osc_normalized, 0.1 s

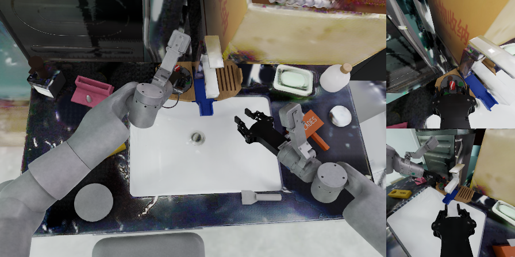R 455 -254 278, 77 53 -37, 57 -82 0, 30. L 623 -89 228, 71 -35 -61, -44 -90 -1, 16. Camera 161 -5 1012, 34 -14 -93, -7 -99 13

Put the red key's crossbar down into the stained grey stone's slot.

[0.000, 0.000, 0.000, 0.000, 0.000, 0.000, 0.16, 0.000, 0.000, 0.000, 0.000, 0.000, 0.000, 1.00]
